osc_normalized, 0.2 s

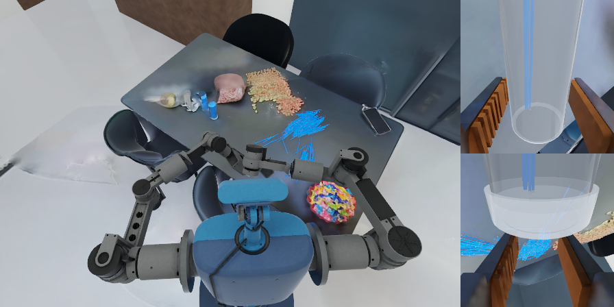R 463 -119 100, 61 -33 -72, 72 62 32, 26. L 422 -39 58, -9 -59 -80, -89 -31 33, 38. Camera -113 48 1114, 51 0 -86, -4 -100 -2

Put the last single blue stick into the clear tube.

[0.039, -0.071, 0.083, 0.002, 0.002, 0.009, 0.24, 0.000, 0.000, 0.000, 0.000, 0.000, 0.000, 0.25]
